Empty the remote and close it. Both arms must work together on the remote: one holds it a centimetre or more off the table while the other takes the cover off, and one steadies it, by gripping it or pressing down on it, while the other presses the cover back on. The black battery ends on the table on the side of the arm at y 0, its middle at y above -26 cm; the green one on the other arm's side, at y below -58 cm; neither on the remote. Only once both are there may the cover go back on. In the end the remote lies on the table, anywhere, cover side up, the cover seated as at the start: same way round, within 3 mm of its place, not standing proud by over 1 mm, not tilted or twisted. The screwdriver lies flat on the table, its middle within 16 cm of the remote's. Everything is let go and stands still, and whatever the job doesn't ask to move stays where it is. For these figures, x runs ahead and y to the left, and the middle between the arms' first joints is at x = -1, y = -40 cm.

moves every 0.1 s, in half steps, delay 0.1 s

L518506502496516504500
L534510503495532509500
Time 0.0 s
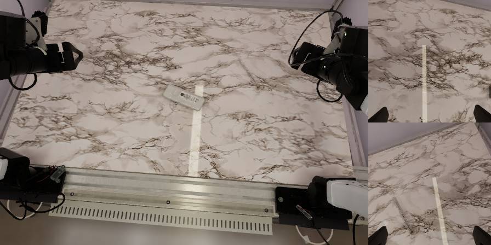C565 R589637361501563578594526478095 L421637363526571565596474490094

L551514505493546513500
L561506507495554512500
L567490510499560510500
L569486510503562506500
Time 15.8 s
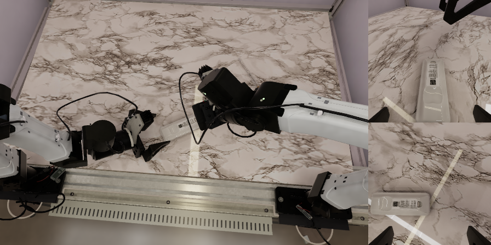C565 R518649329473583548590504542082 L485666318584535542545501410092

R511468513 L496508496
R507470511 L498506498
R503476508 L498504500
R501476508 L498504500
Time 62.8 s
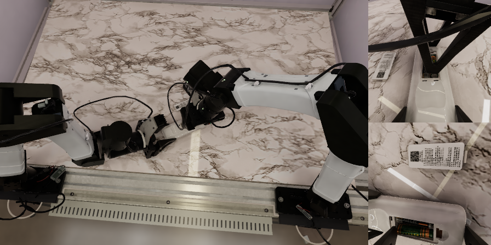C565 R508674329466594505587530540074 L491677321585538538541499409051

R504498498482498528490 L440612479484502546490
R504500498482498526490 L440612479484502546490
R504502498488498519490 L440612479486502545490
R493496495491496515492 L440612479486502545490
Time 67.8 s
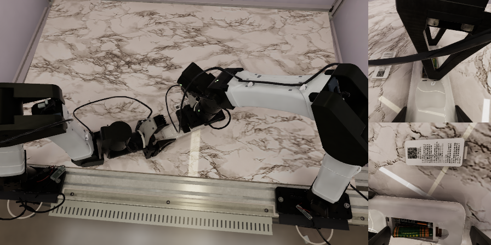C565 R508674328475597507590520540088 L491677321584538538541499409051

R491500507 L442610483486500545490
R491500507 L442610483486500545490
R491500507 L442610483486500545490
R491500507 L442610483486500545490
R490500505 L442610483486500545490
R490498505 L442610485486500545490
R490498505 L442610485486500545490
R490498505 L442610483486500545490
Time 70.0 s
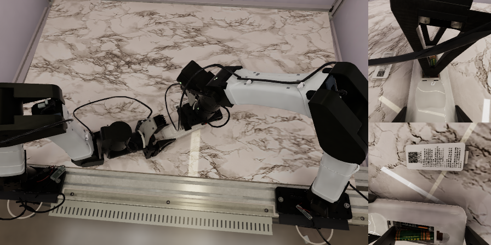C565 R508674329474596506590521539075 L491677321584538538541499409051

R498500500502498500495 L442610483486500545490
R498500500502498500495 L442610483486500545490
R500500502502498500507 L442610483486500545490
L442610483486500545490
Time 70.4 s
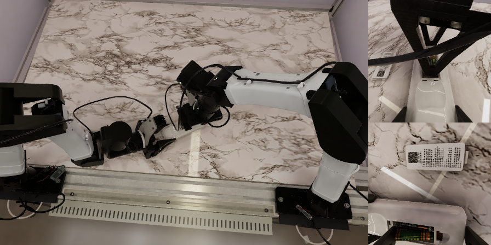C565 R508674329474596506590521539075 L491677321584538538541499409051

L442610483486500545490
R500502502502500500490 L442610485486500545490
R500504502 L442610485486500545490
R502502502500500502490 L442610483486500545490
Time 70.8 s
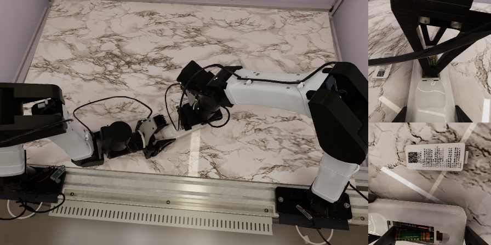C565 R508674329474596506590521539074 L491677321584538538541499409051

R502502502499500506490 L442610481486502545490
R502500502497500508490 L442610481486502545490
R502500500495500512490 L442610483486500545490
R502498500493500515490 L442610481484502544490
R502498500491500517490 L442610481484502544490
R502498500492500519490 L442610481484502546490
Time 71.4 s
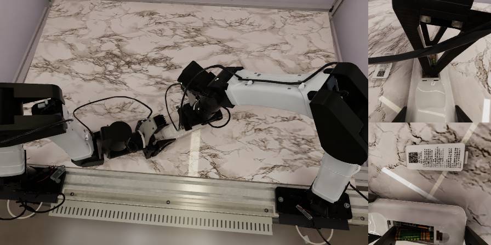C565 R508674329473596506589522539074 L491677321584538538541499409051

R504496502490500521490 L444610481484502546490
R504496500488500521490 L442610481486502545490
R504494500488500521490 L442612481484502546490
R504494500487500517490 L442612481484502546490
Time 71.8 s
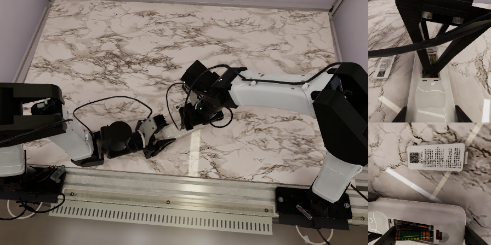C565 R508674329469595506588526539074 L491677321584538538541499409051

R504496500489500515490 L442612481484502546490
R504496500489500513490 L442612481486502545490
R504496500491502513490 L442612481486502545490
R504496500491502513490 L442612479486502545490
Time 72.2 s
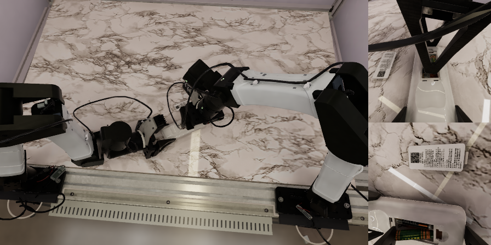C565 R508674329467594505588528539074 L491677321584538538541499409051

R504496500491502513490 L442612479484502546490
R504498500491502511490 L442612481484502546490
R504498500491502511490 L442612481484502546490
R504498500491502511490 L442612481486502545490
R504494500491502511490 L442612479486502545490
R504490500491502511490 L442612481486502545490
R504486500491502511514 L442612481484502546490
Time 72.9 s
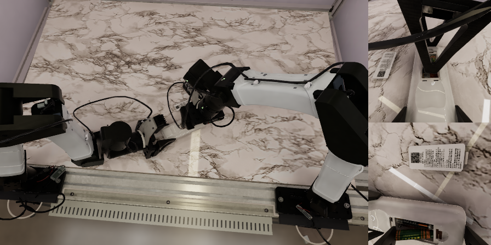C565 R508674329467594504587529539074 L491677321584538538541499409051

R504482500491502511511 L442612481484502546490
R502472500491502511509 L442612479484502546490
R501464486489500507500 L442612481486502545490
R498456478488498505500 L442612481486502545490
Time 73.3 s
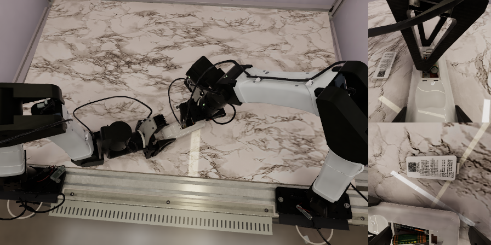C565 R508673332465593506587530538085 L491677321584538538541499409051

R498446478488498505500 L442612479486502545490
R498444478488498505500 L459584486489502533490
R500448476488498505500 L473558490492502523490
R504454474488498505500 L473554490492502521490
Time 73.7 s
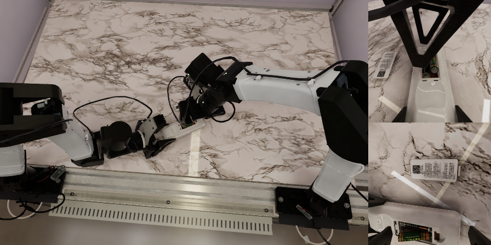C565 R507671333465593506587530538085 L491677321584538538541499409051

R504456474488498505500 L485536493495502514490
R502456474489498507500 L494520497497500506490
R502454476489498507500 L500508500498500502490
R500454476489498507500 L506500499498500498490
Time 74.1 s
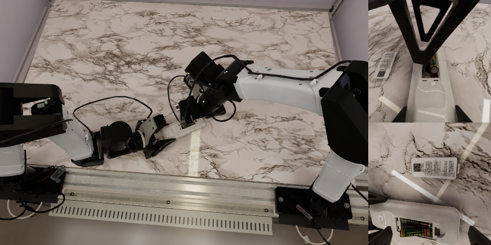C565 R508670332465594506587530538085 L491677321584538538541499409051

R498454476499484506471 L504500500
R498456476507472505471 L504500500
R498456476515460507480 L504500502
R498458476521456506500 L504500500
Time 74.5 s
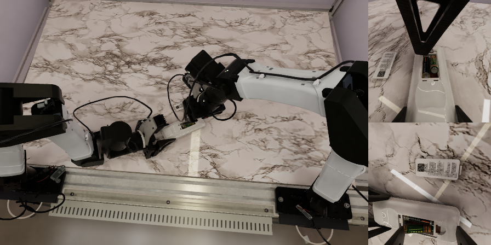C565 R508668332465593507585529544057 L491677321584538538541499409051

R498464474522452504500 L504500500
R499472472524450502500 L504500500
R500476474524450502500 L504500500
R502478478526450502500 L504500500
